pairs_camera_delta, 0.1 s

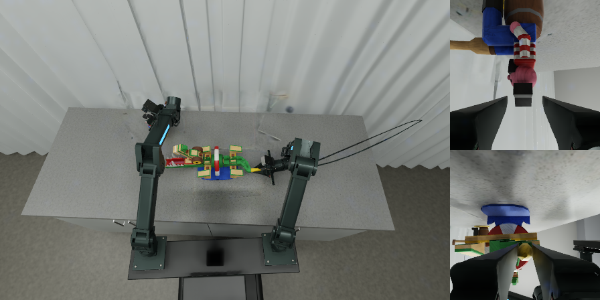R 150 99 1131, -90 22 37, 3 89 -46, 18. L -377 -165 1161, -79 -8 61, -41 81 -42, 47. Camera 1137, -1 -46 -89

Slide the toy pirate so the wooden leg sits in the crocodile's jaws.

R: grip=-16 | L: position x=-2 y=+0 z=+5 rotation rx=-0.2 ry=+0.9 rz=-0.1 grip=-4
